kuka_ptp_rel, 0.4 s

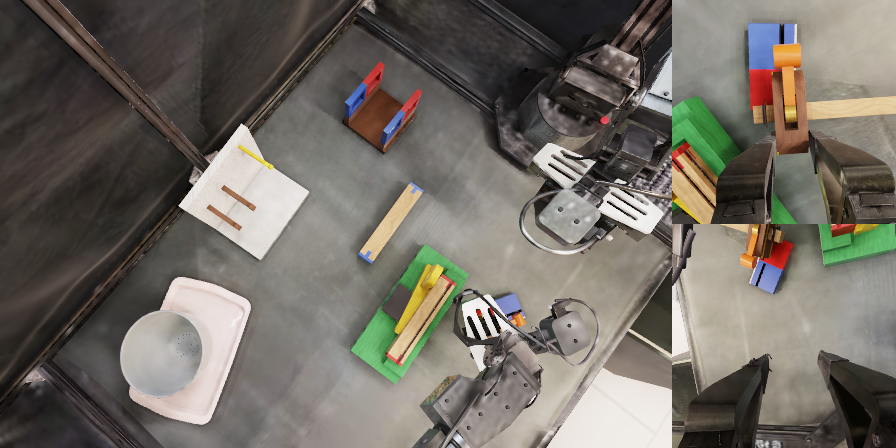R joints 11 -37 47 10 59 15, -75 -239 173, -22 32 -92, 96 -8 -25, 36. L joints -11 34 -16 -2 58 16, -117 -72 58, -10 -22 -97, -88 47 -2, 24. Camera 97 35 766, 12 -14 -98, -77 -64 0

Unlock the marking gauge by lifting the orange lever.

R: PTP_REL {A1 24.15, A2 7.42, A3 -4.03, A4 -21.10, A5 4.17, A6 38.42}
R: GRIP(36.0)
L: PTP_REL {A1 0.03, A2 0.44, A3 -0.17, A4 -0.56, A5 -0.18, A6 1.24}
L: GRIP(0.0)
